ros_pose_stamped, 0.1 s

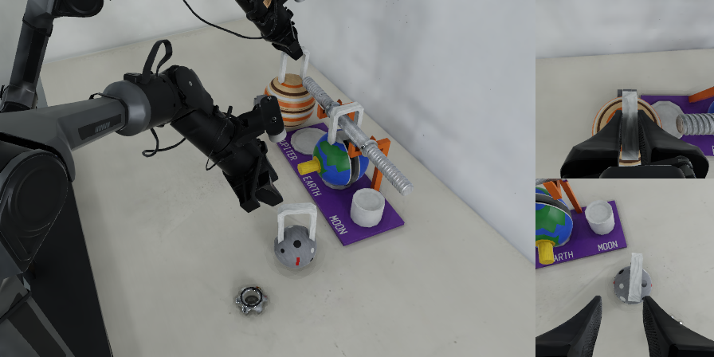R 337 -133 176, 52 -16 -84, -33 -94 -3, 39. L 556 187 195, 57 -4 -82, -7 -100 1, 14. Camera 126 -558 669, 31 64 -71, 89 -45 -1
right_pose: {position: {x: 0.3374, y: -0.1334, z: 0.1761}, orientation: {x: 0.944, y: -0.163, z: 0.283, w: 0.034}}
right_gripper: {position: 0.0393}
left_pose: {position: {x: 0.5564, y: 0.1873, z: 0.1953}, orientation: {x: 0.954, y: -0.033, z: 0.298, w: 0.013}}
left_gripper: {position: 0.0137}

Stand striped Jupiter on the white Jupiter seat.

right_pose: {position: {x: 0.3358, y: -0.1429, z: 0.1820}, orientation: {x: 0.939, y: -0.183, z: 0.288, w: 0.051}}
right_gripper: {position: 0.0398}
left_pose: {position: {x: 0.5606, y: 0.1904, z: 0.2233}, orientation: {x: 0.943, y: -0.036, z: 0.331, w: 0.015}}
left_gripper: {position: 0.0000}
